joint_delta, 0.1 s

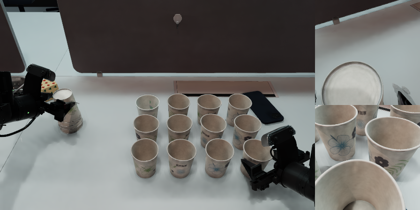R joints -3 87 25 37 -27 -14, 378 -237 56, 81 42 -42, 46 -89 0, 72. L joints 8 109 72 9 34 19, 534 283 114, 78 -44 -44, -49 -87 1, 79. Camera -34 11 583, 76 0 -65, 0 -100 0

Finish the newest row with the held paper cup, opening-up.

R496498498495498497515 L490522516523483487470
